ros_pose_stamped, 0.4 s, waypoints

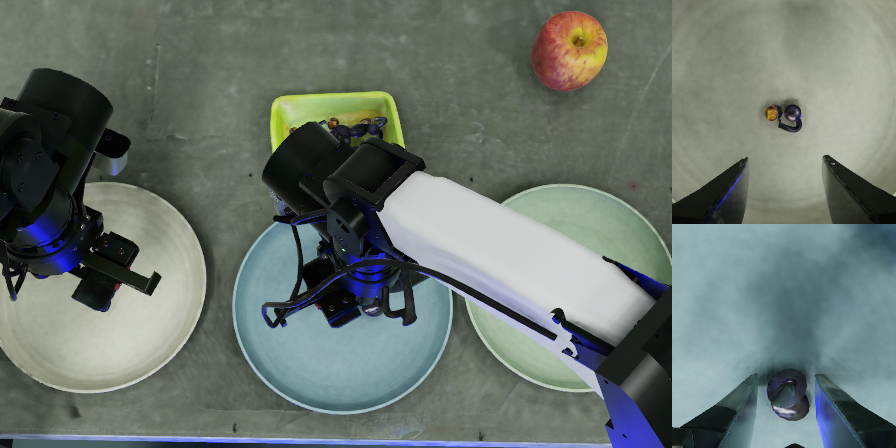R 263 -21 19, -1 -1 -100, 52 -86 0, 28. L 254 223 79, -2 0 -100, -41 -91 1, 36. Camera 26 6 866, 34 0 -94, 3 -100 1
right_pose: {position: {x: 0.2627, y: -0.0213, z: 0.0192}, orientation: {x: 0.963, y: 0.268, z: -0.008, w: 0.001}}
right_gripper: {position: 0.0279}
left_pose: {position: {x: 0.2545, y: 0.2227, z: 0.0792}, orientation: {x: 0.978, y: -0.208, z: -0.011, w: 0.000}}
left_gripper: {position: 0.0359}

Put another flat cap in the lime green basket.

right_pose: {position: {x: 0.2631, y: -0.0217, z: 0.0175}, orientation: {x: 0.964, y: 0.267, z: -0.005, w: 0.000}}
right_gripper: {position: 0.0067}
left_pose: {position: {x: 0.2546, y: 0.2226, z: 0.0791}, orientation: {x: 0.978, y: -0.209, z: -0.011, w: 0.000}}
left_gripper: {position: 0.0362}
